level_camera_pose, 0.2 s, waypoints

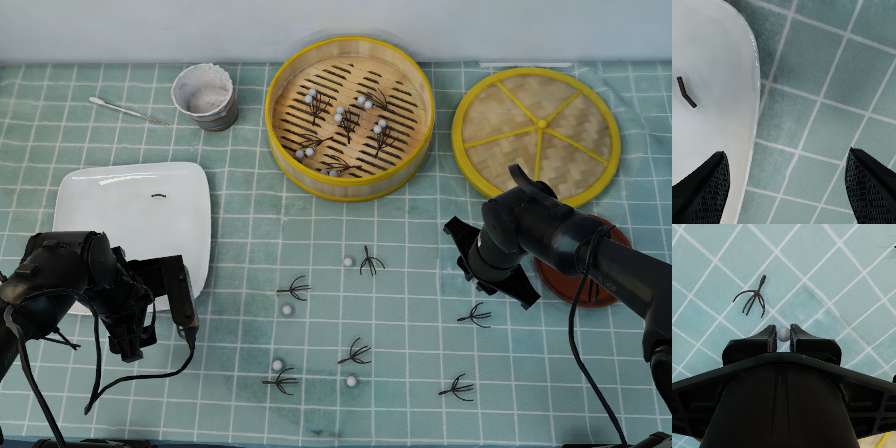R 171 802 251, -1 100 0, -66 -1 75, 13. L -278 785 195, 0 100 0, 28 0 -96, 60. Camera 855, -3 92 38, 100 3 0
R543701313499600500434499575013 L430696299500600500528500404060

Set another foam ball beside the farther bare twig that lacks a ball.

R537708310499600500430499571007
